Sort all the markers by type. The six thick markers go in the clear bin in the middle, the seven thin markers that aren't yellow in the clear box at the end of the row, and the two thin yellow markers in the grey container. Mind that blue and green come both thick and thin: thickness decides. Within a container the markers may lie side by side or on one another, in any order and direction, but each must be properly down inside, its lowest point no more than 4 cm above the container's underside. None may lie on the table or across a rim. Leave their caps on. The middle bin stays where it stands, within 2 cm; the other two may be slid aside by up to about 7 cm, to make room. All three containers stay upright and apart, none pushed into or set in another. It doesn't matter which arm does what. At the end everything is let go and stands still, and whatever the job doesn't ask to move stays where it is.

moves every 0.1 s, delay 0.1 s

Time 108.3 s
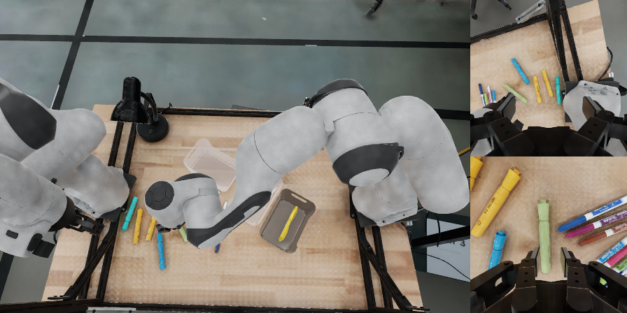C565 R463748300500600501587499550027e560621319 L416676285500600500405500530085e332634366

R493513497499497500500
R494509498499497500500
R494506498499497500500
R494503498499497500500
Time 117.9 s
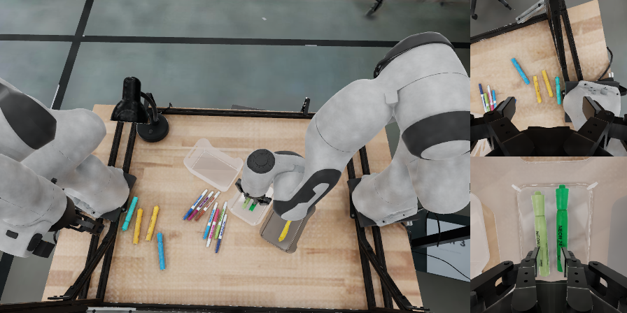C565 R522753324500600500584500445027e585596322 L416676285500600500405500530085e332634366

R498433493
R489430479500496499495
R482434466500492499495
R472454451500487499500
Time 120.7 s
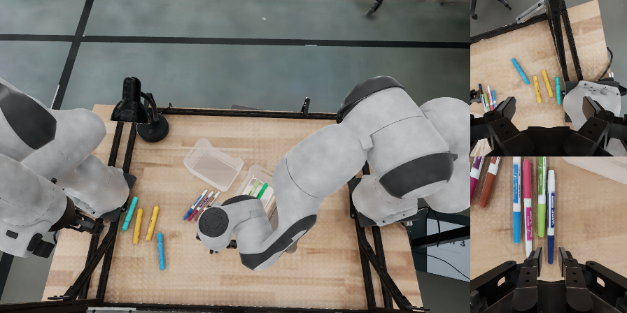C565 R494752285500600500597500478022e572608310 L416676285500600500405500530085e332634366

hold
R502500499
R502500498
R502500498
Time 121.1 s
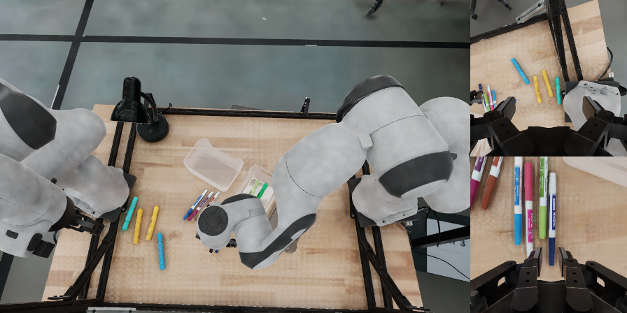C565 R493753286500600500598500478022e572608310 L416676285500600500405500530085e332634366

R501500498
R501500498
hold
hold
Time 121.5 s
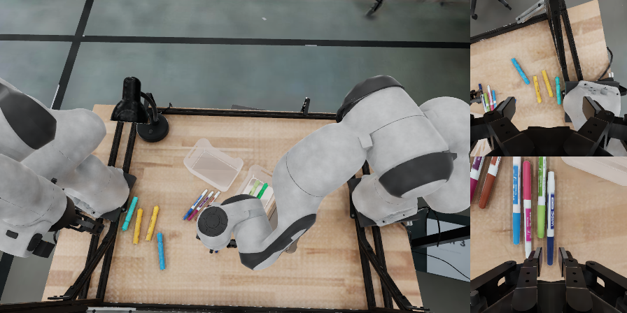C565 R494752285501600500598499478022e571608310 L416676285500600500405500530085e332634366

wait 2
R500509500
R501519500
R500521500
R498520499
R496515499
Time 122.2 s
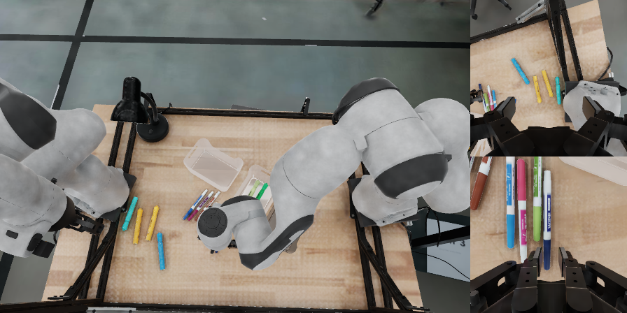C565 R495756286502600500598498478022e570610310 L416676285500600500405500530085e332634366

R495510499500501503500
R495507499500501503500
R495505500500501503500
R496505500
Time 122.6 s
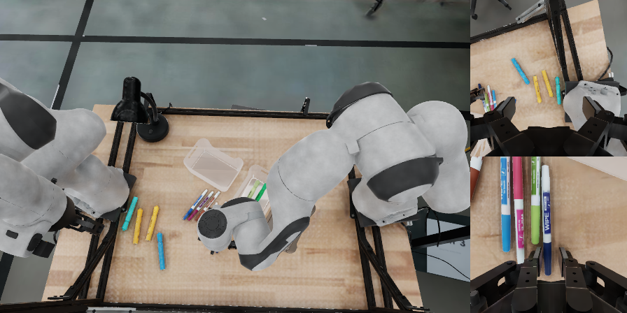C565 R495759285503600500597497478022e568612309 L416676285500600500405500530085e332634366

R496506500
R496506500500501503478
R496506500500501503478
R496505500500501503481
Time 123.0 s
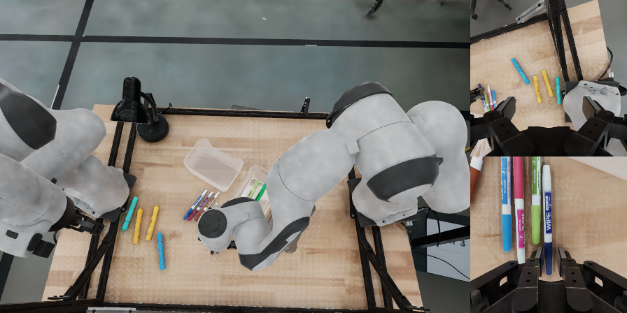C565 R495759285502600500597498478015e568612309 L416676285500600500405500530085e332634366

R498505500500501502489
R496496500500501502490
R494487501500501502490
R492472502
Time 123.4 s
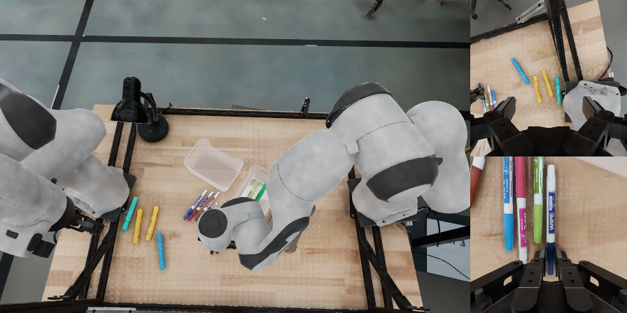C565 R494759285501600500597499478011e568612309 L416676285500600500405500530085e332634366

R489458503
R492460504
R498467504
R503478503
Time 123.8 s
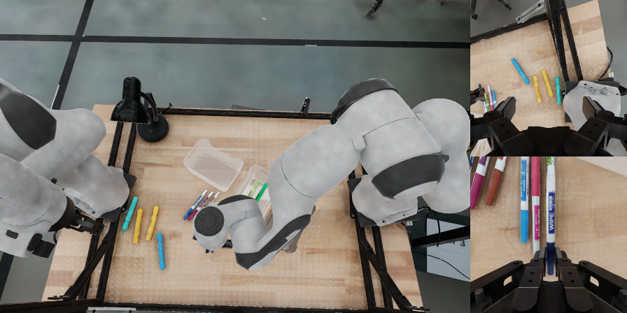C565 R490753285499600500597501477011e570610310 L416676285500600500405500530085e332634366

R507487502
R508492502
R508492502
R507492502
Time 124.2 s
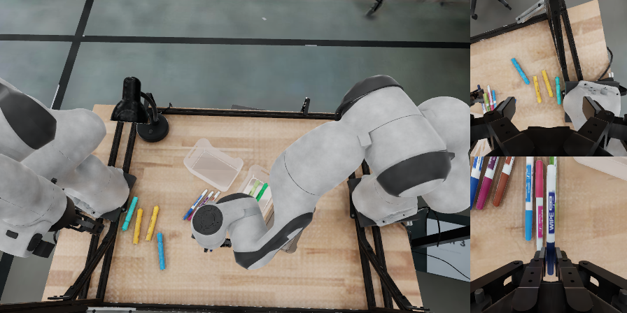C565 R490750286499600500597501477011e571608310 L416676285500600500405500530085e332634366

R505492501
R504494501
R503497500
R502499500
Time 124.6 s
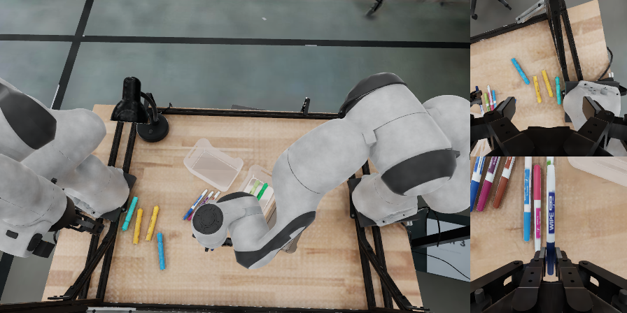C565 R491748286500600500597500477011e573607311 L416676285500600500405500530085e332634366

hold
R500502499
R499502499
R499501499
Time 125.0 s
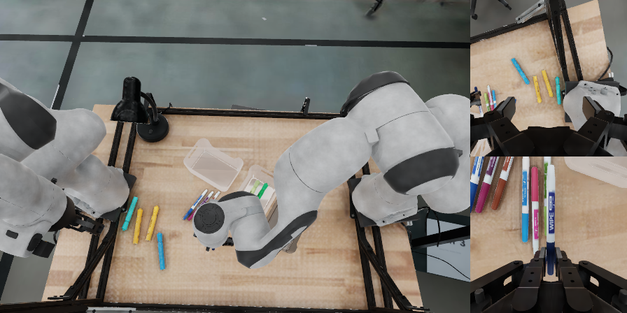C565 R492748286500600500597500477011e573606311 L416676285500600500405500530085e332634366

R498501499
R498501499
R498501499
R498501499
R498501499
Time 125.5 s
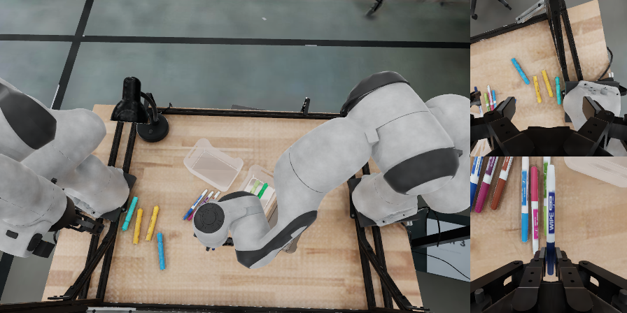C565 R492748286500600500597500477011e573606311 L416676285500600500405500530085e332634366

R496488504500494500490
R493474509500489499490
R494459531501477498490
R496448551502467497490
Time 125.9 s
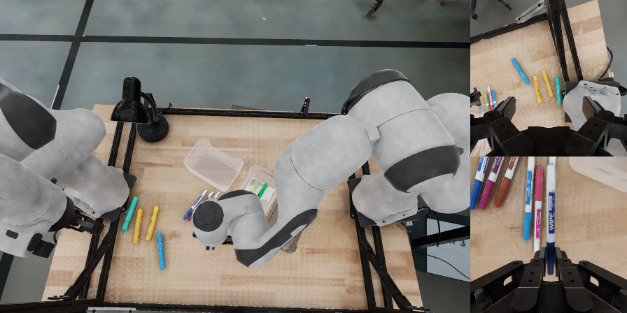C565 R491746287501600499599499484011e574605313 L416676285500600500405500530085e332634366

R502452571503458497490
R508460583503453496490
R516473588504449496490
R522484588504447496490
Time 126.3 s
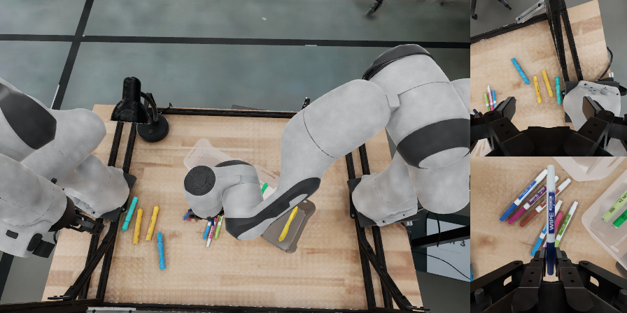C565 R489733307503600500597497525011e580599321 L416676285500600500405500530085e332634366

R524494588504447496490
R525500588504448496490
R522514582504456496490
R519526575504464497490
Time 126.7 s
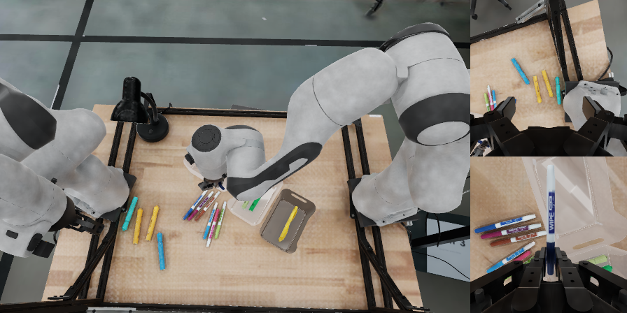C565 R494731334506600504571493570011e584597329 L416676285500600500405500530085e332634366

R513544552503477499490
R507560532503487500490
R501560514503493500490
R498555504502496500490
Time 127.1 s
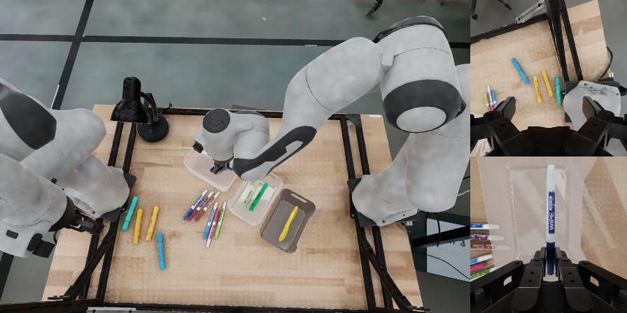C565 R500741350506600507554491584011e582599336 L416676285500600500405500530085e332634366

R495537502502497501514
R492521505503498501511
R490509507504499501510
R490503508504499501500
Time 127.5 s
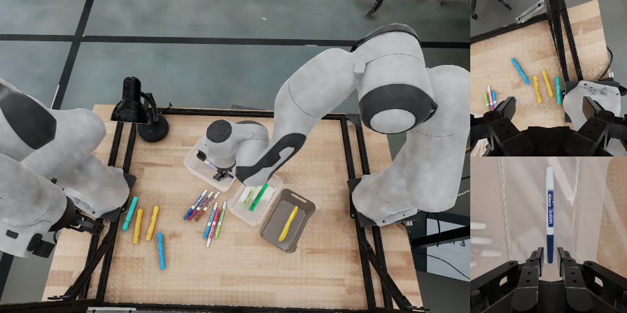C565 R501752349507600505552492585020e575605338 L416676285500600500405500530085e332634366

R492502507504499501500
R494503506504499501500
R495503506504499501500
R495503506504499501500
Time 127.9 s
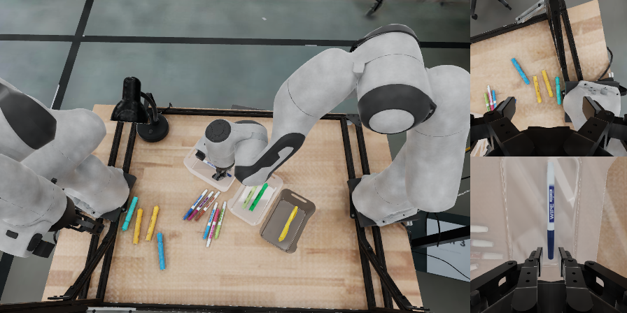C565 R500752350506600506551492585021e575605338 L416676285500600500405500530085e332634366

R495503504503500501500
R496503502
R497503501
R498502501
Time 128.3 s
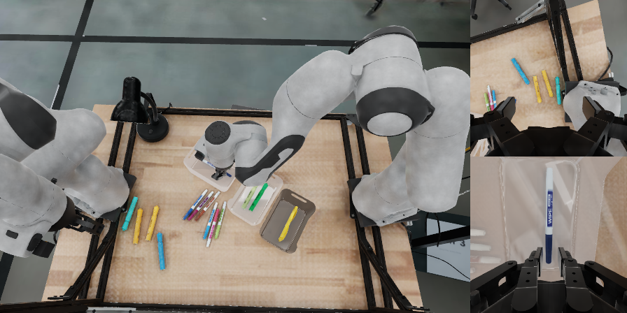C565 R499753351505599509550490586021e574606337 L416676285500600500405500530085e332634366

hold
hold
hold
hold
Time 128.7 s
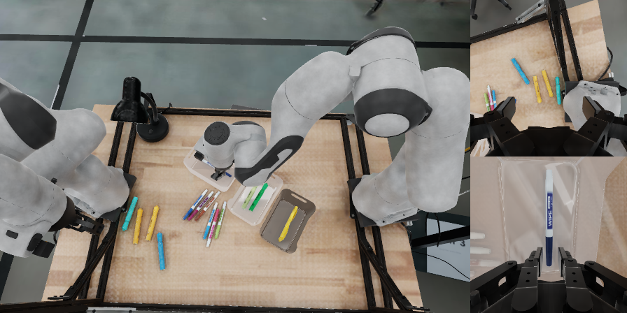C565 R498753351505599509551490585021e574606337 L416676285500600500405500530085e332634366

hold
R501485499
R501471499
R500450493
R501433486500502499500
R499433462498513499516
R497439442497525500516
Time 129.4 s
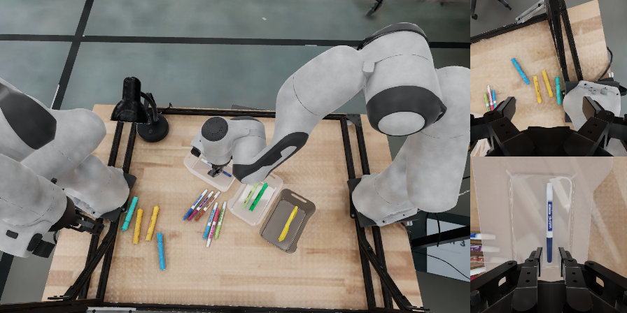C565 R496743351504599510553489584023e578602335 L416676285500600500405500530085e332634366

R495459424496537501512
R493476414496544501500
R492492414496548501500
R491501418496551501500
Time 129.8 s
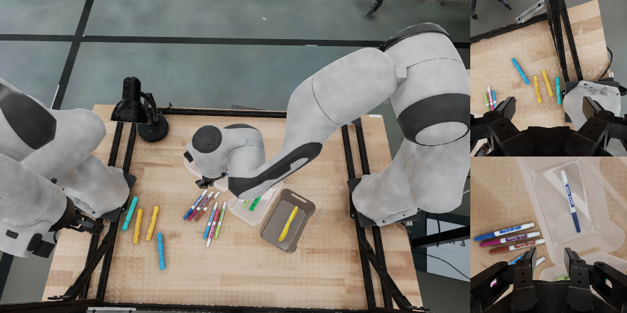C565 R491730330503600508579493561036e584597328 L416676285500600500405500530085e332634366

R489507422496552502500
R486512424495553502500
R484521425496551502500
R481528425496548502500
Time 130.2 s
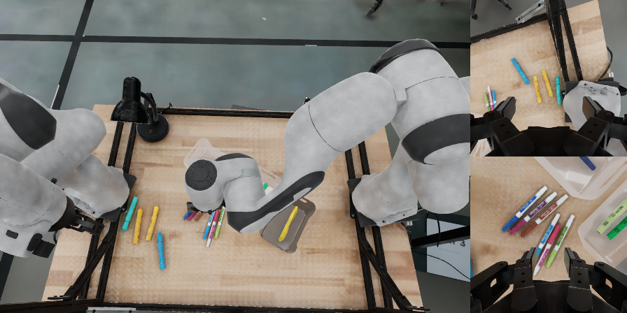C565 R488731306501600504599498514036e581599320 L416676285500600500405500530085e332634366

R484537442496537501500
R487543459497526501500
R491541481497515500500
R493537494498509499500
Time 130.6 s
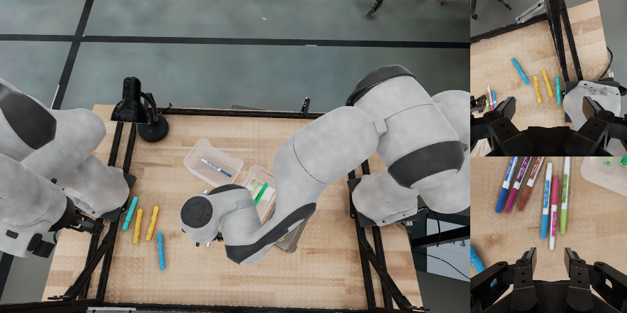C565 R485741288500600502598501479036e574605313 L416676285500600500405500530085e332634366

R495528500498505499500
R496522499498503499500
R497516497
R498512495
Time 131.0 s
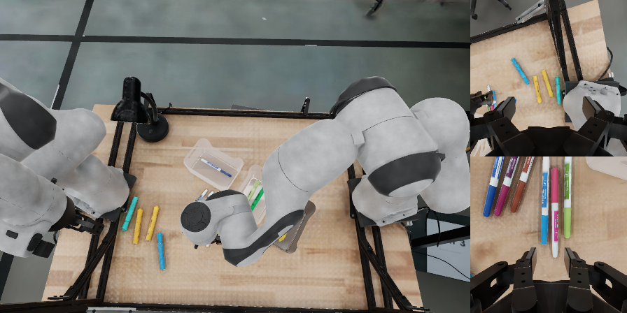C565 R484750289500600502597500474036e569611311 L416676285500600500405500530085e332634366

R498507495
R499504495
R499501495
R499500496
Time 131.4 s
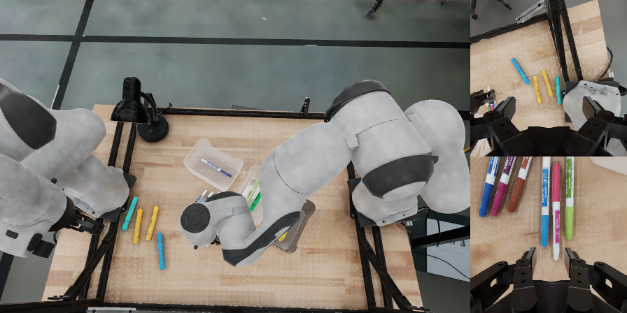C565 R483753288500600502597500474036e567613311 L416676285500600500405500530085e332634366

R500500496
R500500496
R500500496
R500500498
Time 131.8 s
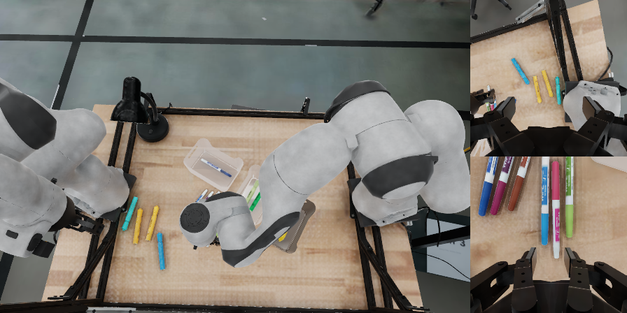C565 R483752288500600501596500473036e567613311 L416676285500600500405500530085e332634366

hold
hold
hold
hold
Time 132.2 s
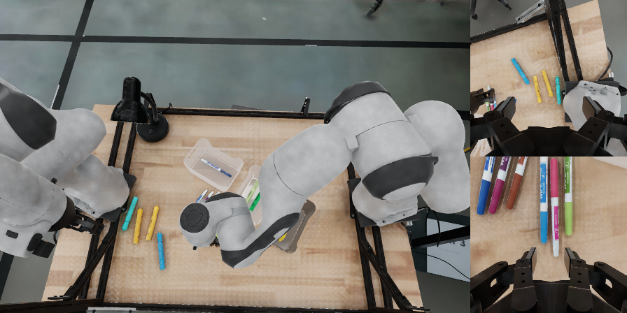C565 R483753287500600500596500472036e567613310 L416676285500600500405500530085e332634366

hold
hold
hold
R501508500
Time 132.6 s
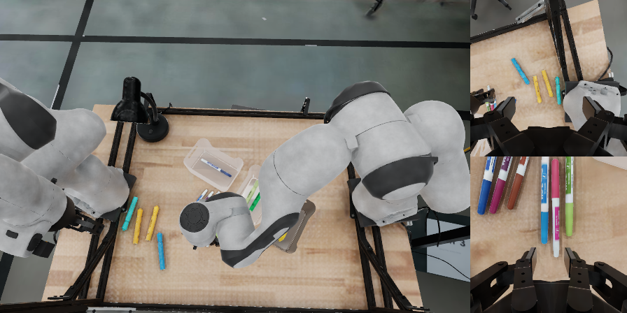C565 R483753287500600500596500473036e567613310 L416676285500600500405500530085e332634366

R500515500
R500518500
R499518500
R498514500
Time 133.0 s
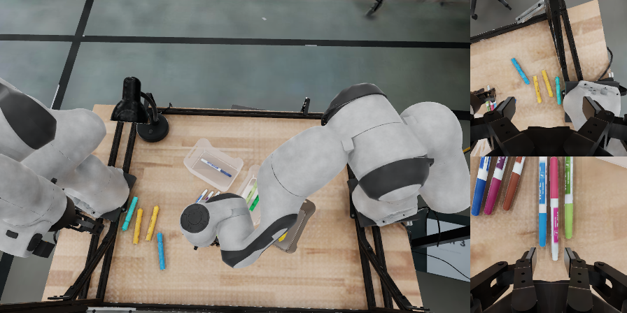C565 R484756288501600500596499473036e566614310 L416676285500600500405500530085e332634366

R497509500
R497505500
R497503499
R500501505
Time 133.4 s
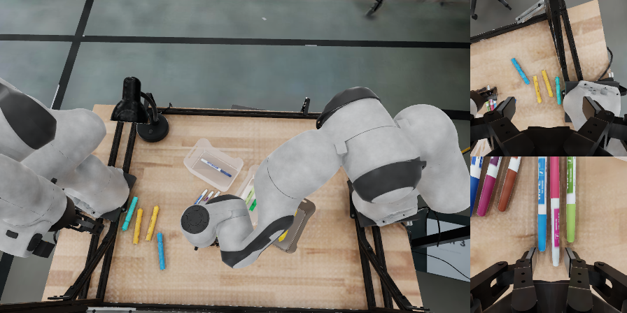C565 R484759288501600500596499473036e564616310 L416676285500600500405500530085e332634366

R502501511
R504500516
R506500519
R508500520
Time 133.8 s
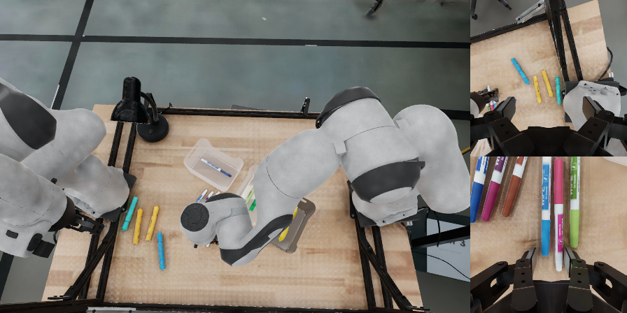C565 R483759290501600501596499473036e564617310 L416676285500600500405500530085e332634366

R510500521
R510500516
R511501513
R511501510
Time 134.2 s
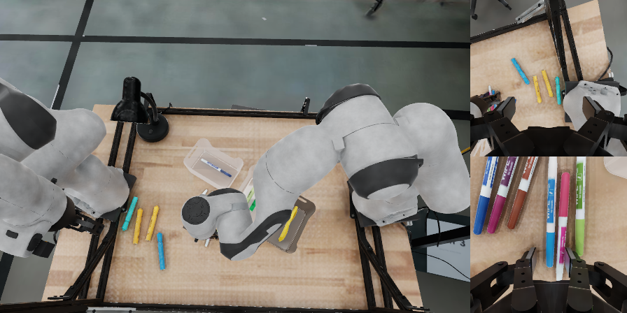C565 R483760294500600500596500474036e564616312 L416676285500600500405500530085e332634366

R512501508
R512501508500500500464
R511501508500500500464
R511501508500500500467
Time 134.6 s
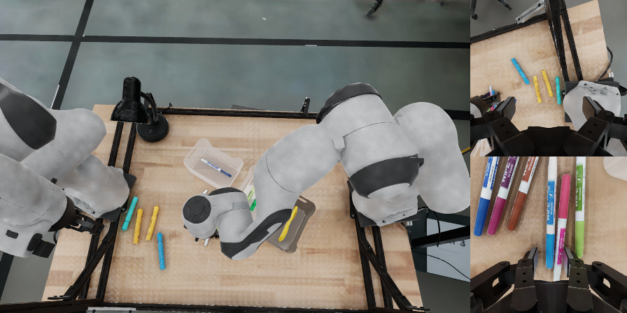C565 R483759294500600500596500473028e564616312 L416676285500600500405500530085e332634366

R508501506500500500476
R508493505500500499481
R507486503500500499481
R506471502500500499481
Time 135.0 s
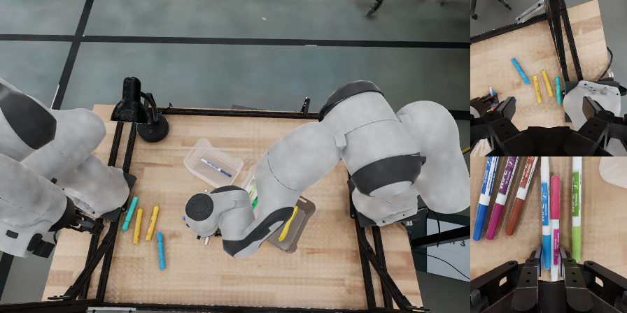C565 R484759296500600500596500473019e565615313 L416676285500600500405500530085e332634366

R504456500
R504459498
R504467497
R506480497
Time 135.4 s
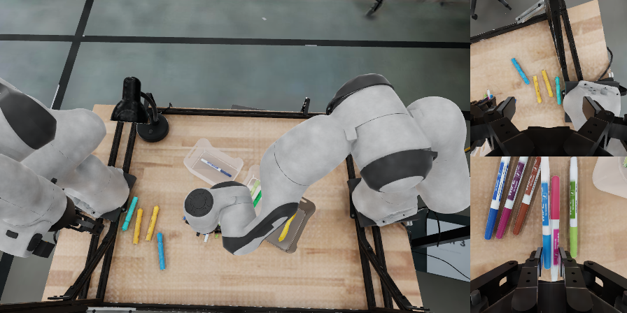C565 R484752297499600500596501473019e568611314 L416676285500600500405500530085e332634366

R506489496
R505494496
R504494496
R502493496
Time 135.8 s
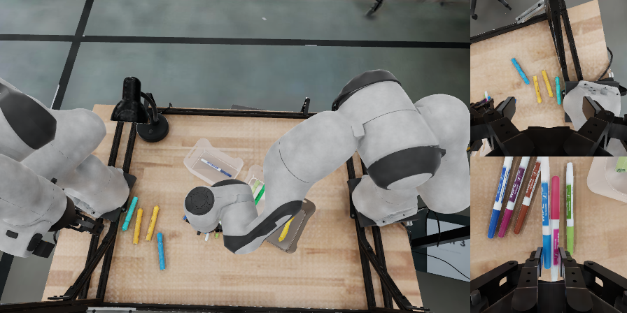C565 R485750297500600500596500473019e570609314 L416676285500600500405500530085e332634366

R501493496
R501495496
R501497498
hold
